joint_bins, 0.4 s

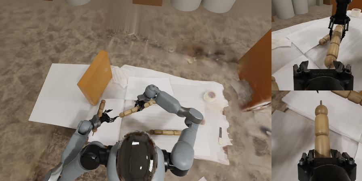R joints -8 65 -46 83 1 -21 -75, 416 28 115, -20 39 -90, 88 47 0, 48. L joints 114 -47 -50 -125 -24 23 34, 348 209 167, 59 -57 -57, -70 -72 -1, 75. Camera -16 3 1360, 45 3 -89, 7 -100 0

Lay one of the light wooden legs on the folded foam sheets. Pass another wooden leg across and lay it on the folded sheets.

128 128 128 128 128 128 128 11 39 147 210 146 134 144 138 190
